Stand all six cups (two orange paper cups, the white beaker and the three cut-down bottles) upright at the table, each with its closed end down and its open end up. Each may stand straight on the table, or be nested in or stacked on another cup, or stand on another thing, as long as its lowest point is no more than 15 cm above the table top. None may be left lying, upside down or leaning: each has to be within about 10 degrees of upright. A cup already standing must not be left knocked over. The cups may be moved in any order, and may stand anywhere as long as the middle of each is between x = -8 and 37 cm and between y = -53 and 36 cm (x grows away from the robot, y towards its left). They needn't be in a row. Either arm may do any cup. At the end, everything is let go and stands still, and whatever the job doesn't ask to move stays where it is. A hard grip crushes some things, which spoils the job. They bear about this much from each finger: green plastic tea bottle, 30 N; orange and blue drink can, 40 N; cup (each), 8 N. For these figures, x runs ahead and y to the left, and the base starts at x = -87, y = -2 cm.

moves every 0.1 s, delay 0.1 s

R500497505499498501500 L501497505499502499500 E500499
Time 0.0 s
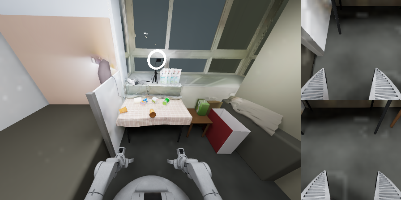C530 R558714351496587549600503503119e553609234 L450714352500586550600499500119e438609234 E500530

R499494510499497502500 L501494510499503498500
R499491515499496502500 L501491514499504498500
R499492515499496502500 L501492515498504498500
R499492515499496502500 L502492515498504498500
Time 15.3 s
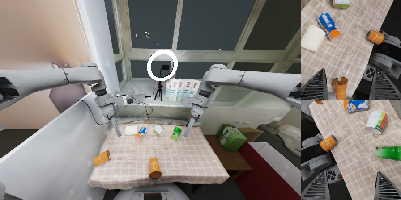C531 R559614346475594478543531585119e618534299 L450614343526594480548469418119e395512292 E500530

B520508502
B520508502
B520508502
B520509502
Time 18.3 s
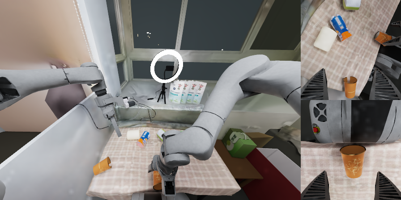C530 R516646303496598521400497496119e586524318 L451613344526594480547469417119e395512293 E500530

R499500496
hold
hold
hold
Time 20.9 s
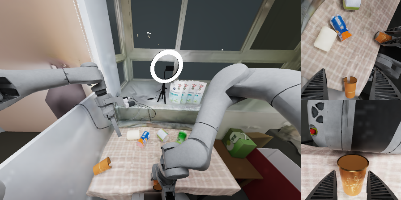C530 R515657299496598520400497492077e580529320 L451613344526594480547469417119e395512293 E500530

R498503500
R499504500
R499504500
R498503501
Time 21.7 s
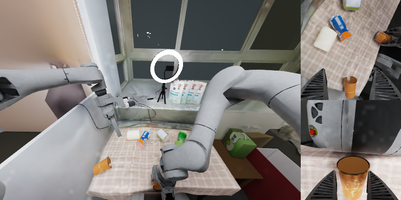C530 R515659299496598520400498492077e579531320 L451613344526594480547469417119e395512293 E500530

R498500501
R498500500
hold
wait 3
R499500500500500500489
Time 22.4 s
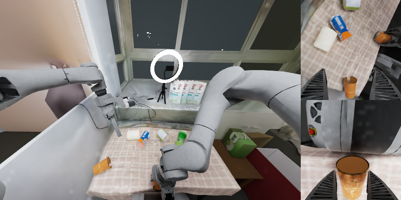C530 R515659299496598520400497492077e579531320 L451613344526594480547469417119e395512293 E500530

R500500500500500500489
R500500500500500500494
hold
hold
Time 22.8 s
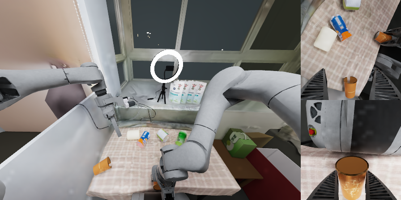C530 R515659299496598520400497492069e581531320 L451613344526594480547469417119e395512293 E500530

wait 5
R499493500498504505500
R499486500496507509500
R501486502494509511500
R501490503493511512500
R501493503491512513500
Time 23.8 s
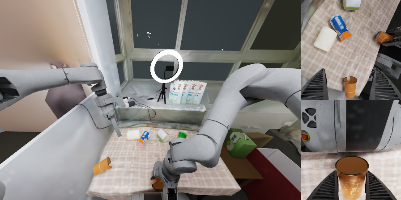C530 R514655299485598515401484502069e594528315 L451613344526594480547469417119e395512293 E500530

R501493502491512513500
R500493505491512513500
R499494506490511512500
R499495507489511512500
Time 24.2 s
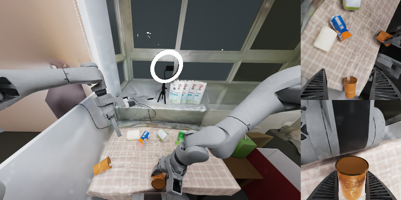C530 R514652299469595505407468520069e613527302 L451613344526594480547469417119e395512293 E500530

R499495507489511512500
R499495506488511512500
R499495506488511511500
R499495506488510511500
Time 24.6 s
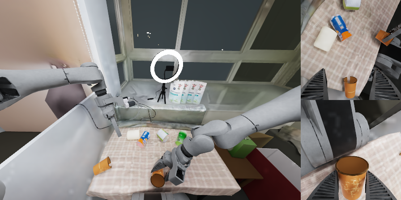C530 R513651301454589496418459540069e623529289 L451613344526594480547469417119e395512293 E500530

R498496504487510511500
R498498502485509511500
R498497502485508510500
R499498502485508510500
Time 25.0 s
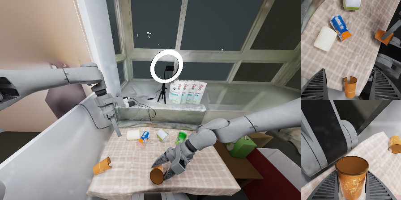C530 R512649303440579487431457558069e626533284 L451613344526594480547469417119e395512293 E500530

R498498502485508510500
R498498501484507509500
R498498500485506508500
R499500498490503505500
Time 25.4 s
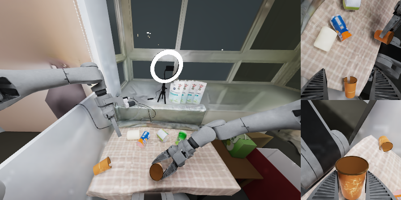C530 R511648306429567479443463574069e625538285 L451613344526594480547469417119e395512293 E500530

R499500497490503505500
R498498499489503506500
R499500499489503505500
R499499498489502505500
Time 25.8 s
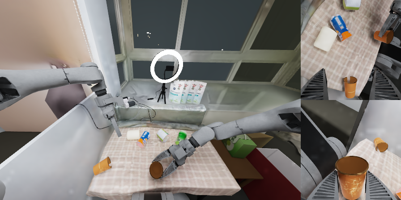C530 R511647306423558474450470581069e623543288 L451613344526594480547469417119e395512293 E500530

R499499498490502505500
R499499499490502505500
R499499498492502504500
R499499498491501504500
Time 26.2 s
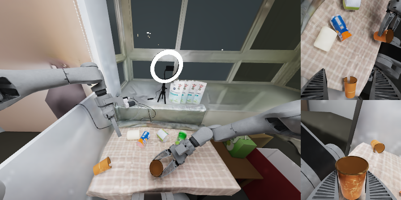C530 R511647307419550470455479587069e620548291 L451613344526594480547469417119e395512293 E500530

R498498499490501504500
R498499499489501504500
R498499498492501503500
R499499498490501505500
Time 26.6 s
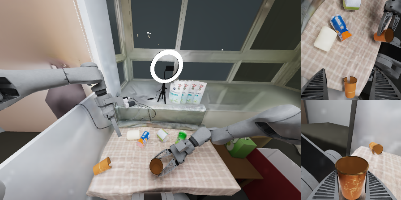C530 R510646307416541466458489590069e616554292 L451613344526594480547469417119e395512293 E500530

R498496500485502507500
R500500496490500504500
R500503494497499501500
hold
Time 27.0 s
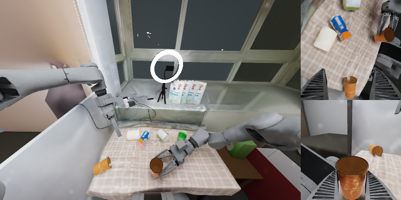C530 R510646307413532462460500591069e613561293 L451613344526594480547469417119e395512293 E500530

R499498501
R499497501
R499497501
R499498501
hold
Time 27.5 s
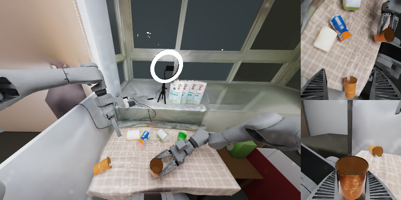C530 R510646307413531462460499591069e613561293 L451613344526594480547469417119e395512293 E500530

hold
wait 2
R500506499
R500512499
R500513497499500500500
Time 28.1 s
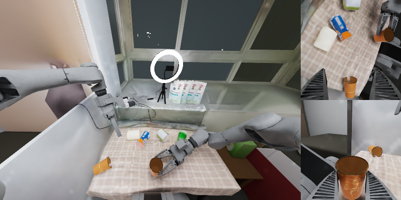C530 R510647308413531462460499592069e612562293 L451613344526594480547469417119e395512293 E500530

R500512497
R500512498
R500511498
R500509498
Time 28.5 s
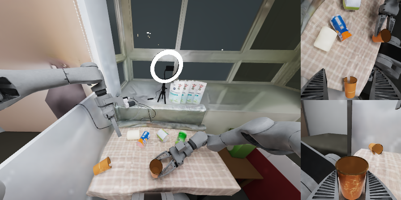C530 R510651308413531462460499592069e610566292 L451613344526594480547469417119e395512293 E500530

R501505498499499500535
R501502498499500500535
R500502499500500499521
R500502499
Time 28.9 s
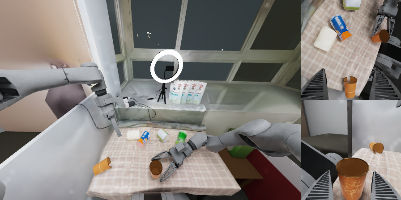C530 R510652307413530461459500591101e609568292 L451613344526594480547469417119e395512293 E500530

R501502500
R502503500
R501502500
R505492502
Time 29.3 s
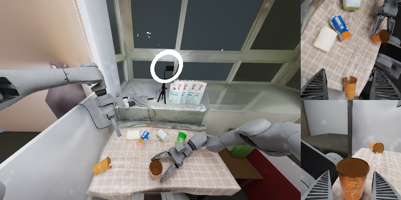C530 R510652307413531461459500591103e609567292 L451613344526594480547469417119e395512293 E500530

R509481504
R513470507
R516464508
R517461509
